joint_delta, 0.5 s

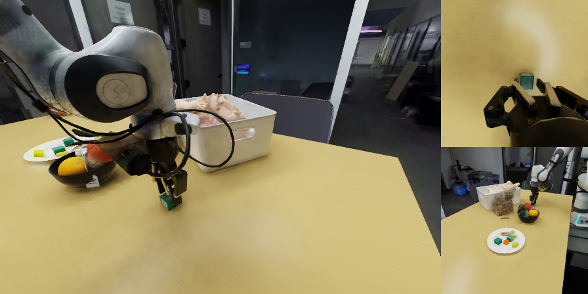R joints 14 -4 -25 -154 -3 152 8, 406 -72 30, -1 0 -100, 28 96 0, 56. Camera 153 -347 341, 79 40 -46, 44 -90 -2

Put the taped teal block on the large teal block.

R495422507511454416535501
